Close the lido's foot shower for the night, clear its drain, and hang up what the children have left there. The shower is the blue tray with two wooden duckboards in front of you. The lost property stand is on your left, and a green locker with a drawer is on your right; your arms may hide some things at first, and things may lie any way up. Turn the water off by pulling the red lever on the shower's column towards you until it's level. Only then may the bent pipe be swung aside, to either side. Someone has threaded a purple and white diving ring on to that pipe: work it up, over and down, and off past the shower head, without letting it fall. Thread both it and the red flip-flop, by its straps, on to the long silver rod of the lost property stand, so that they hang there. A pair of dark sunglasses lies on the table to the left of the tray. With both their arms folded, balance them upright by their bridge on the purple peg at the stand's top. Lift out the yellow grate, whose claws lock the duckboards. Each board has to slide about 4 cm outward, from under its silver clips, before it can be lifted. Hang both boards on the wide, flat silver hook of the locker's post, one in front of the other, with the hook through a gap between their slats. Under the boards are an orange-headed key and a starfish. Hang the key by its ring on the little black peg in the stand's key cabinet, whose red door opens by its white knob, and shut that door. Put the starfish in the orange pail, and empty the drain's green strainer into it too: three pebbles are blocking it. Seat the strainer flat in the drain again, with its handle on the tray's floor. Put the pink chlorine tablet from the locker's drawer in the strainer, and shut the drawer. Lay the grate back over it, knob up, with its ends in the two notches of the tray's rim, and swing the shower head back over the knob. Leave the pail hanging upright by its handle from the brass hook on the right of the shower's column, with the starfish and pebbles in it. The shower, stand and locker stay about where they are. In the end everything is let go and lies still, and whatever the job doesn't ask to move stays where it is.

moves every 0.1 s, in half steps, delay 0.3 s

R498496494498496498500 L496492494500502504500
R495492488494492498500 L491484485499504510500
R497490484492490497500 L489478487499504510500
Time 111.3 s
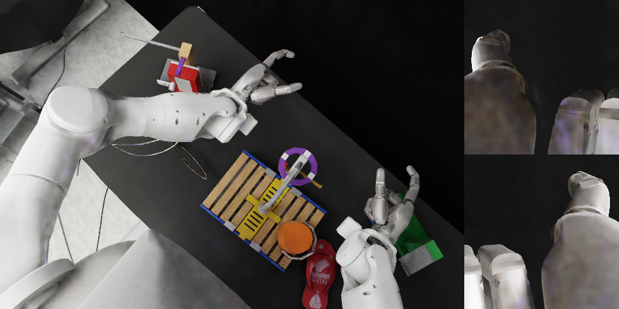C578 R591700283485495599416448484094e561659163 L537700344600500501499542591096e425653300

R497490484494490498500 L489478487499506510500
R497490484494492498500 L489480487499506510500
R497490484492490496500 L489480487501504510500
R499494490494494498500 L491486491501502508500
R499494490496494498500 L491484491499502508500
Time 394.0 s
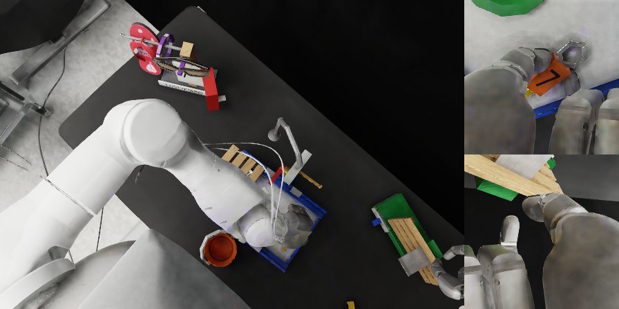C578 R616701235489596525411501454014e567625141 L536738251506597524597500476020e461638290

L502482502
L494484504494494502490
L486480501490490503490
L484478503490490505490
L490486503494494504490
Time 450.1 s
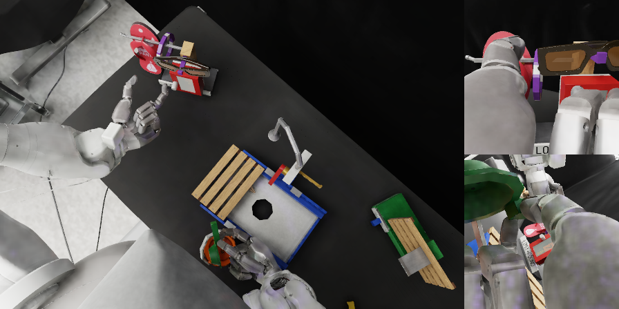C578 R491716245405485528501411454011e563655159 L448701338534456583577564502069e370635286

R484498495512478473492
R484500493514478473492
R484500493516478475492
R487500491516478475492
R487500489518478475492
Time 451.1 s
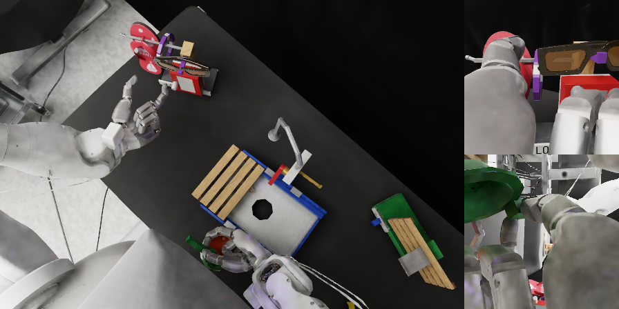C578 R482716240406531488487432427011e566647167 L448701338534456583577564502069e370635286

R495498490523480481492
R508496501525482482492
R521494509527484482492
R516496507517492489492
R513498509510496495492
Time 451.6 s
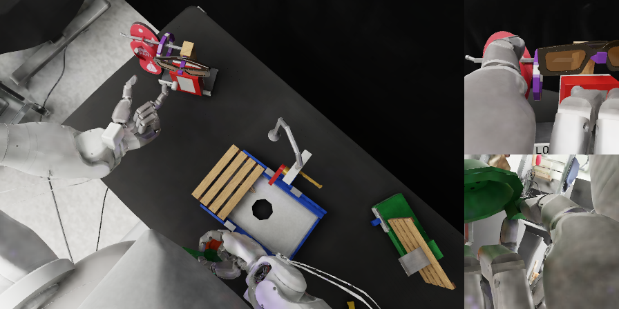C578 R481715237417552479492452413011e567643170 L448701338534456583577564502069e370635286

R519500515512496493492
R523500517514496493492
R523500515514494493492
R519500513512496493492
R519500515512496495492
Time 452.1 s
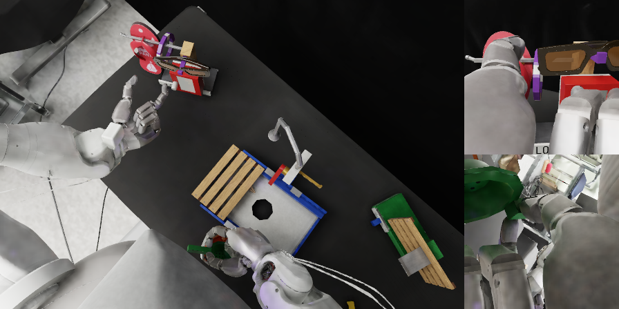C578 R486715240423562482494466406011e567640170 L448701338534456583577564502069e370635286

R521502517512494495492
R521504517512494493492
R521504517512494493492
R521504517514494495492
R519504517512494495492
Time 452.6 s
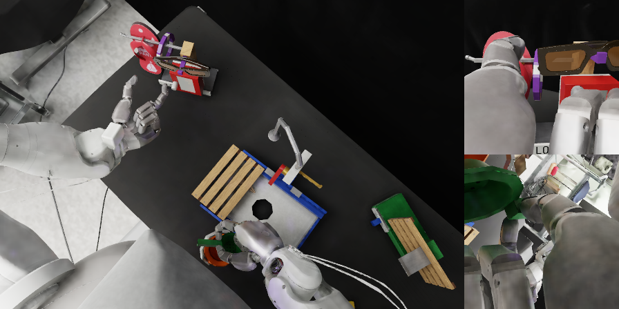C578 R491716244428568486497477403011e568639170 L448701338534456583577564502069e370635286

R519506515510494495492
R521506515512494495492
R521506515512494495492
R521508513510494495492
R521508513510494497492
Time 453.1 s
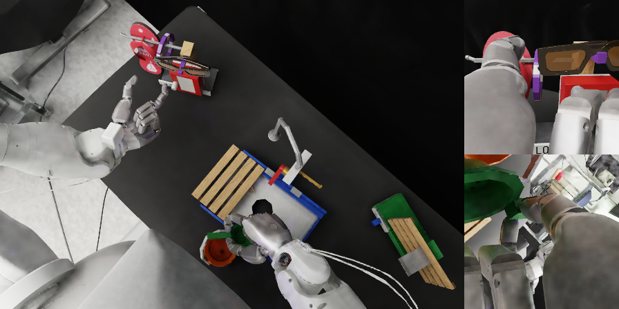C578 R497717248433573490501488401011e567639172 L448701338534456583577564502069e370635286

R511504509506498498492
R509506509506498496492
R517510515510494495492
R519512517510494495492
R517512515510496495492
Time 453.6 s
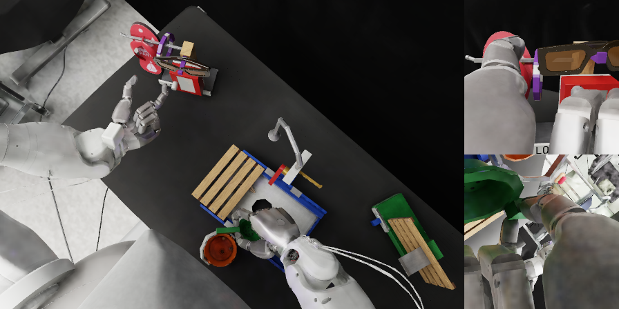C578 R502719252436576494505496400011e567640173 L448701338534456583577564502069e370635286

R515512513510494497492
R515510513508494497492
R513508513508496497492
R509510513508496497492
R505512510506496496492
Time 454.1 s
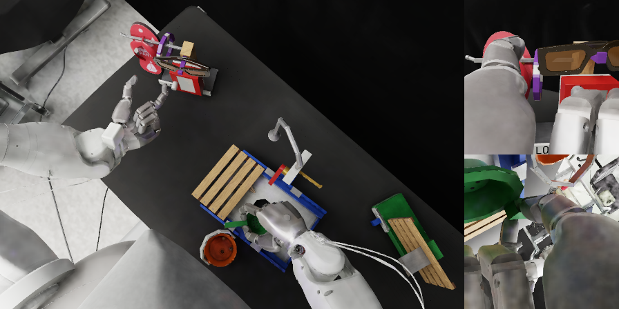C578 R507722255439579497510504401011e566641175 L448701338534456583577564502069e370635286

R505510510504498496492
R505508510504498496492
R503508508506498498492
R504506506506498498492
R504506506
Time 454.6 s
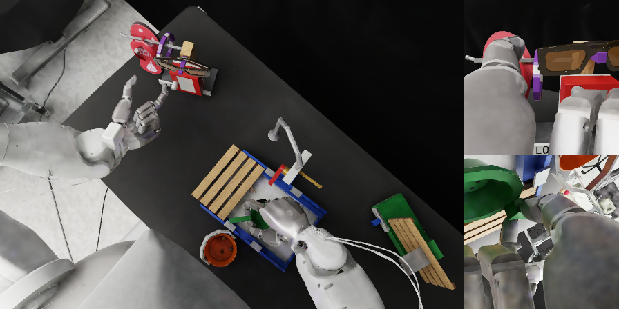C578 R510725258442582500512509401011e565642178 L448701338534456583577564502069e370635286

R502506506504498498492
R502504506
R502504506502498498492
R502504506502496498492
R502504504504496498492
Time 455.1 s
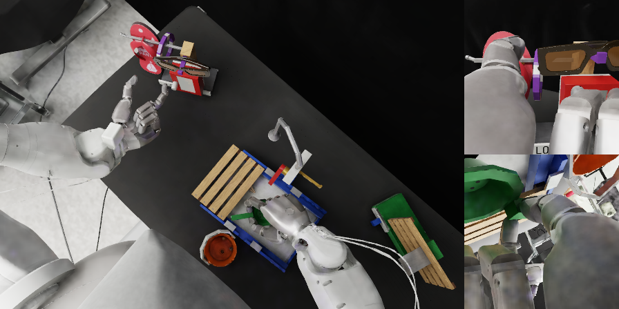C578 R511727260443582503513512402011e565644179 L448701338534456583577564502069e370635286

R502504504
R502506504
R502504506504498498492
R502504506
R502504504
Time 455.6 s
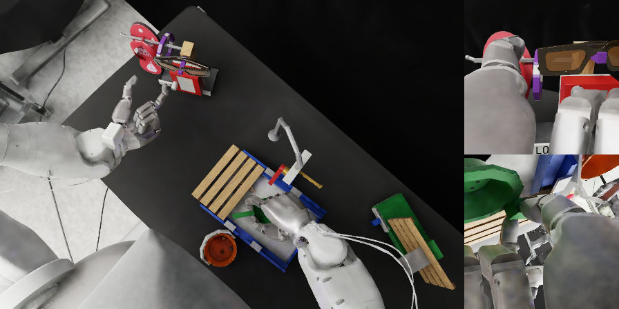C578 R511728261444583503515514402011e564645181 L448701338534456583577564502069e370635286

R502504504504498498492
R502504504
hold
hold
hold
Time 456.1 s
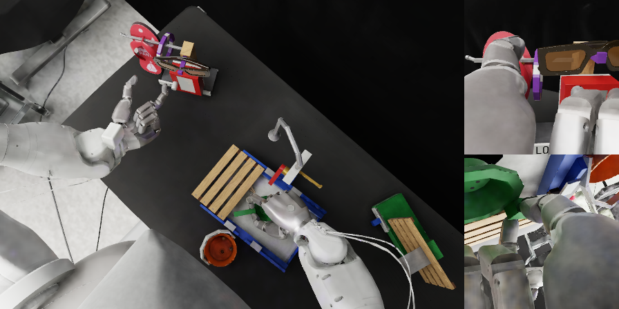C578 R512730263446584505517517403011e564645182 L448701338534456583577564502069e370635286

hold
R500506500
R498512500498498500492
R498514500
R498514500
R498512500
R498510498498498500492
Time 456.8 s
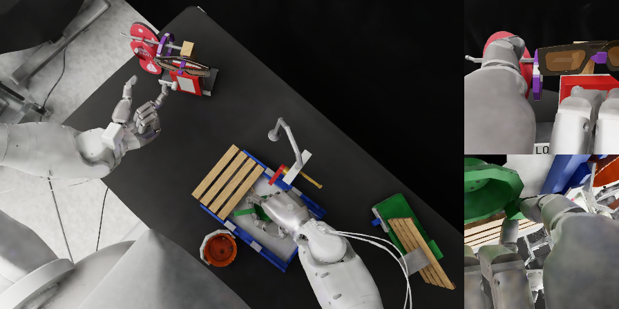C578 R512732263446584504518516403011e563647183 L448701338534456583577564502069e370635286

R498506498
R498506500
R498508500
R498508500
R498506500
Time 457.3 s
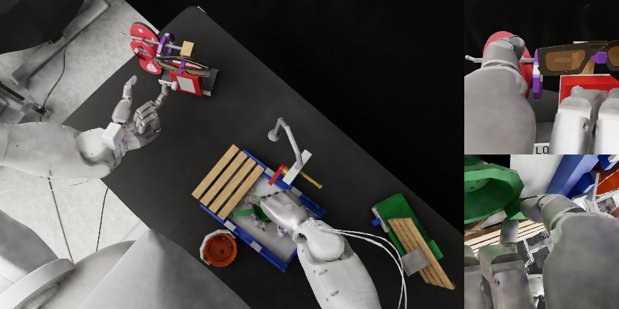C578 R512734263446584503518515403011e562648184 L448701338534456583577564502069e370635286

R498506500
R498508500498502500492
R498508500
R498508500
R498508500500502500492
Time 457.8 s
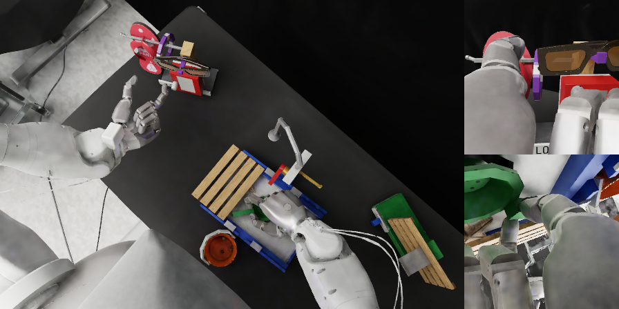C578 R511736263446584503518515403011e561649184 L448701338534456583577564502069e370635286

R500506500
R500508500500502500492
R498506500
hold
hold
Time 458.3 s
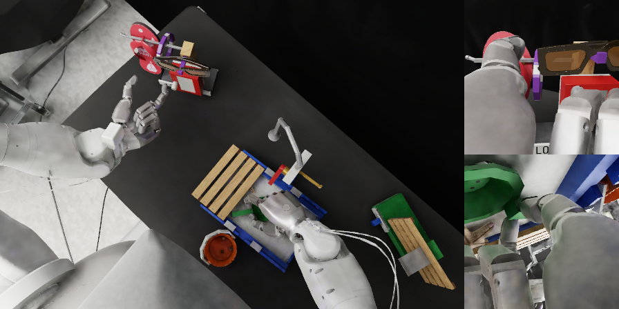C578 R511738263446584503517514402011e561650185 L448701338534456583577564502069e370635286

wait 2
R502500500500502500514
R504500500
R504500500500500500510
R504500500
hold
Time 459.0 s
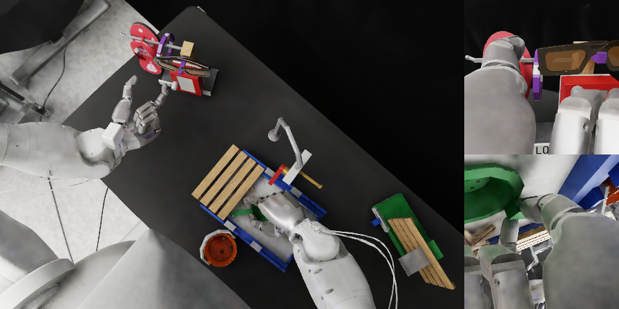C578 R511738263446584504516514402018e561650185 L448701338534456583577564502069e370635286

hold
R506488500
R512478499
R518476499
R512486499
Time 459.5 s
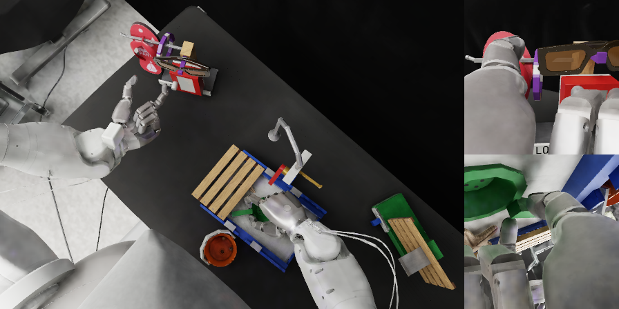C578 R512737263446584503516515402021e561650184 L448701338534456583577564502069e370635286

R510486501
R514480499
R518476499
R510484499
R504494500
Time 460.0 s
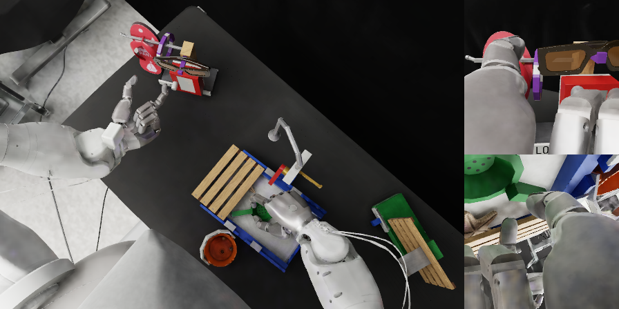C578 R515732262446584504516515402021e563647182 L448701338534456583577564502069e370635286

hold
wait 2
R508494497499512510500
R517488491501526522500
R521488487500530524500
R521488489500528524500
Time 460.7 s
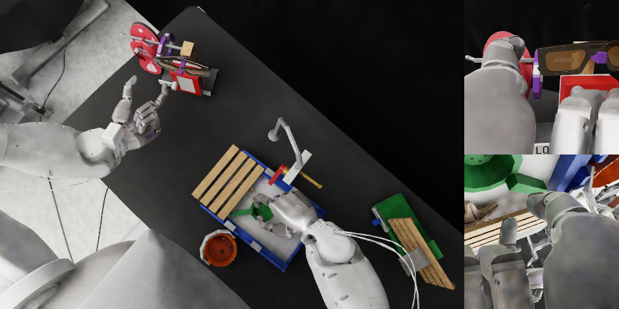C578 R517729262443582506512515402021e564646179 L448701338534456583577564502069e370635286

R521486489500528524500
R521486487500528524500
R521488489500530524500
R519488489498528524500
R521488489498528524500
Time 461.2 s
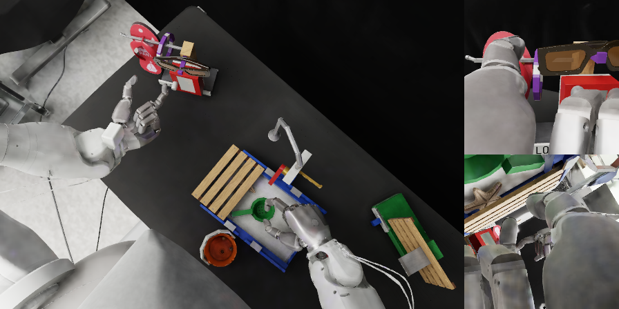C578 R523725260430567524481515403021e565649168 L448701338534456583577564502069e370635286

R521488489500530524500
R519488487500528524500
R519488489498528524500
R521490489498528526500e489518457
R521492489498526526500e487520459
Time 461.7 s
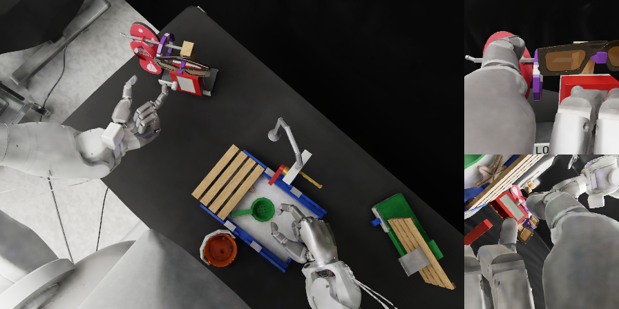C578 R528721257425549544453506412021e564652158 L448701338534456583577564502069e370635286

R519496487498526526500
R519494489498526526500
R519494489498526526500
R521494491498526526500
R519494491496524526500
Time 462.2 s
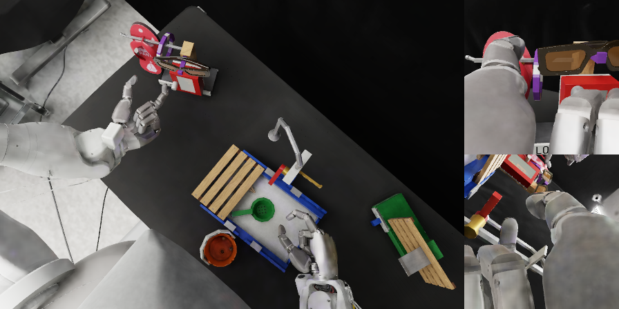C578 R533719255428531562432491427021e561655148 L448701338534456583577564502069e370635286

R519496491496524528500e484514469
R521498491498526528500e480518469
R519500489496524528500
R519500491496522528500
R520498493498524530500
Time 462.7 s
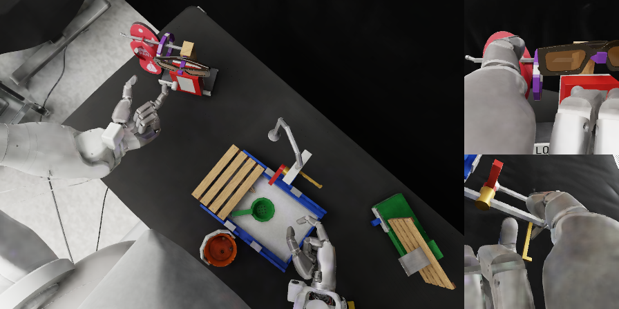C578 R539717253440515578422470446021e559658142 L448701338534456583577564502069e370635286

R520500493498524530505
R519502491496522528505e481512477
R518502493496520530500e482514475
R519504491496520532500
R518502493498522530500
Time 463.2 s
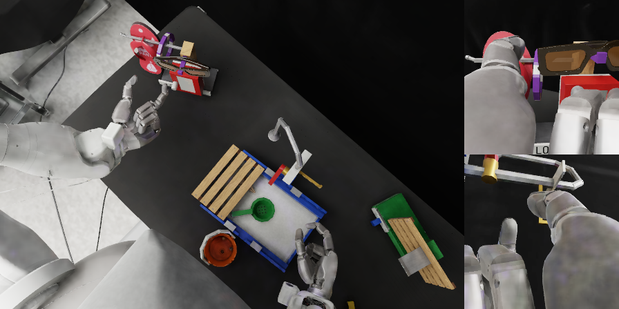C578 R545716251456502590423447464025e556660138 L448701338534456583577564502069e370635286

R518504495498522530500
R518502495498520530500
R518502495498518532500
R520504497498518532500e481514485
R518504497500520532500e479516485
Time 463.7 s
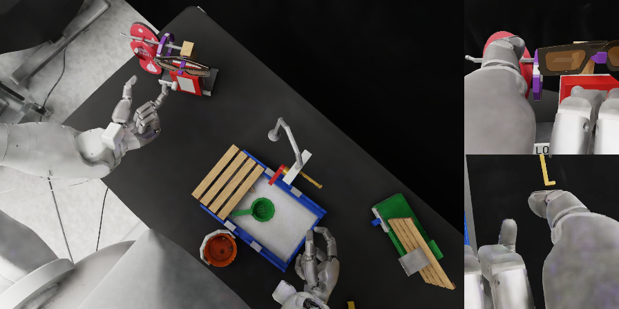C578 R550716250476494597437425479025e552662133 L448701338534456583577564502069e370635286

R514508495500518532500
R518502499500518530500
R518502499500518532500
R518504499500518534500
R518504501500516534505
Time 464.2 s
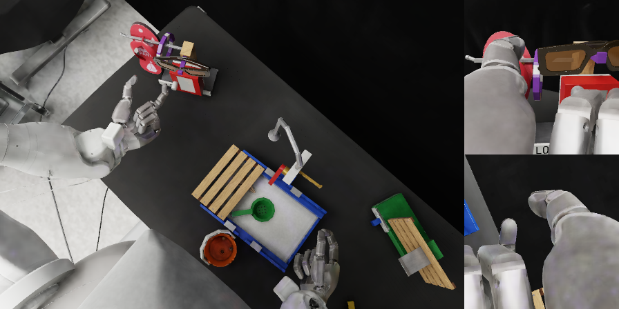C578 R556717249496490599460409489025e549664131 L448701338534456583577564502069e370635286

R518506501502516532505e484514493
R518504501502516532500e482518495
R516506501502516534500
R518506501502516532500
R518508501502516532500
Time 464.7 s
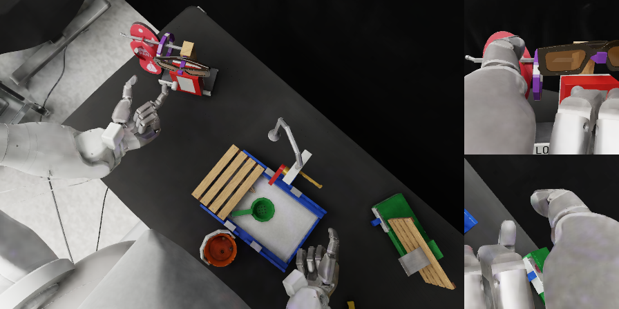C578 R561718249516491598490401492029e547666130 L448701338534456583577564502069e370635286

R518508503504516534500
R518508503506516534500
R518508501506516532500
R518510501506514532500
R518512503506514532500
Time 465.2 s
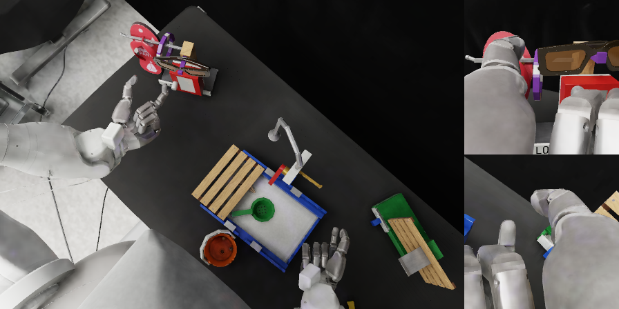C578 R567720250534495594520403488029e544669130 L448701338534456583577564502069e370635286

R520512501508516533500
R520512501508516533500
R520514501508514533500
R518514501510514531500
R516514501510514527500
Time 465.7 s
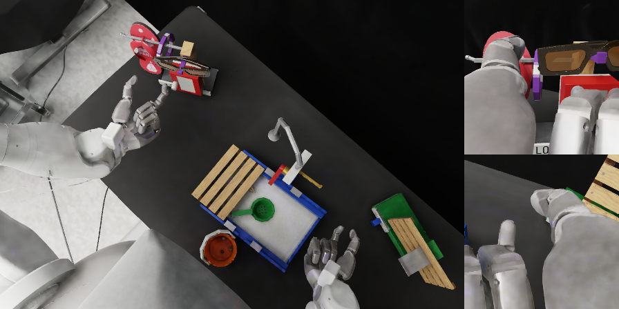C578 R572723250548502588546415476029e542672131 L448701338534456583577564502069e370635286

R510510501507508518500
R510510499505508516500
R512510499507510518500
R510510501507508516500
R508508501505506512500
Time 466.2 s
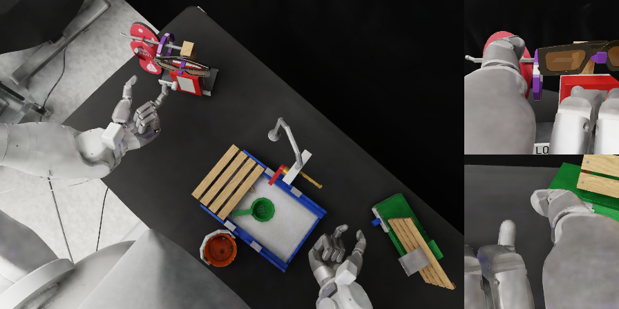C578 R576726250556507582561429464029e540675133 L448701338534456583577564502069e370635286

R508506501505506512500
R508508501505506512500
R508508501505506510500
R506506500505504510500
R506506500503504508500
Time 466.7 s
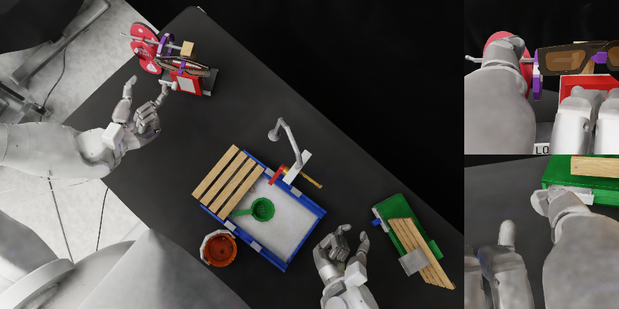C578 R579729250561511579567440457029e539677134 L448701338534456583577564502069e370635286

R506506500503504508500
R502504500502502506500
R502502500502502504500
R504504500504504506500
R506506500503504508500
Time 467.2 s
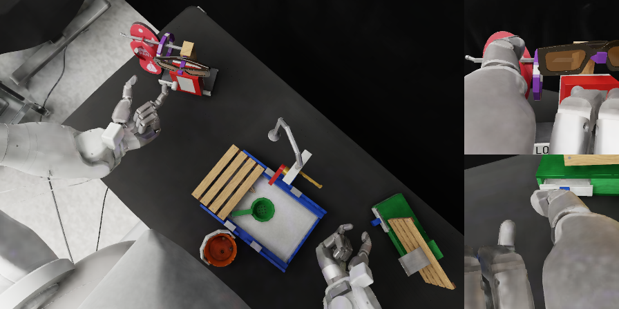C578 R580730250563513577570447452029e538678135 L448701338534456583577564502069e370635286

R506506500503504508500
R504504500504504506500
R504504500504504506500
R504506500504504506500
R504506500504502506500
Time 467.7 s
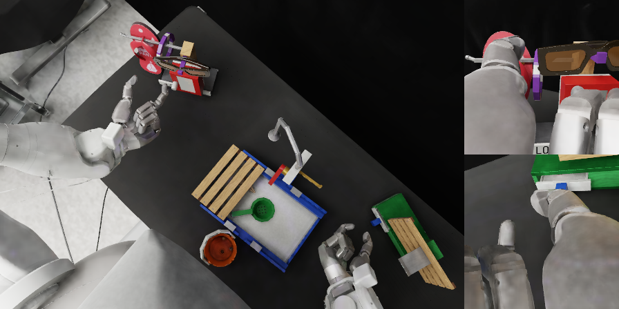C578 R582731250565515575571453448029e537679136 L448701338534456583577564502069e370635286

R504504500504502506500
hold
hold
hold
hold
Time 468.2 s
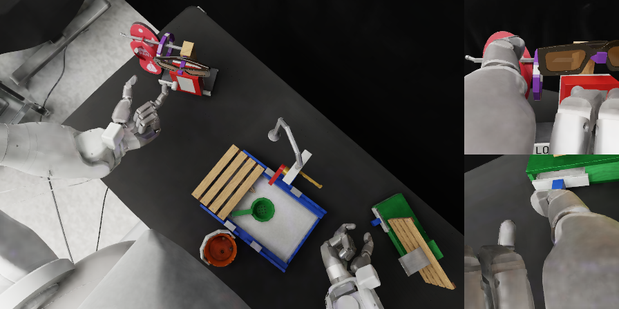C578 R583733250566516574572458445029e536680137 L448701338534456583577564502069e370635286

R508508499505506512500
R516516499511512521500
R514514501509510519500
R512512501509508517500
R512512499509510517500
R512512499507510516500
R510512501507506514500
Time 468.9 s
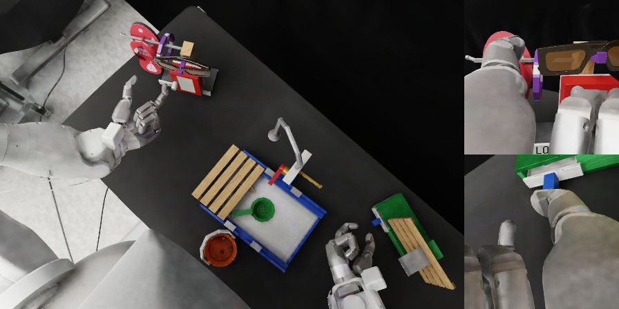C578 R586736249569521570573473437029e535681139 L448701338534456583577564502069e370635286

R508508501507506512500
R508508501505506510500
R508508501505506510500
R508506501505506510500
R506506500503504508500
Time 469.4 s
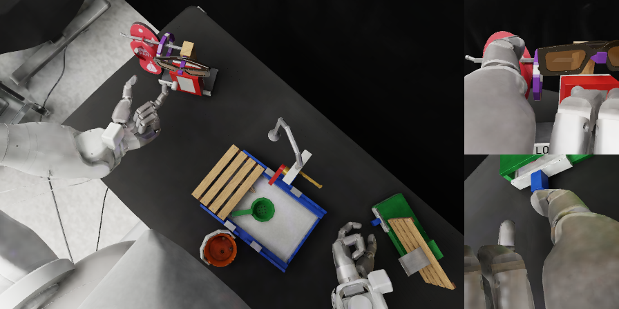C578 R589739249570525566570486430029e534683141 L448701338534456583577564502069e370635286

R504506500504504506500
R504504500504504506500
R504504500504504506500
R506504500504502506500
R506506500504502506500
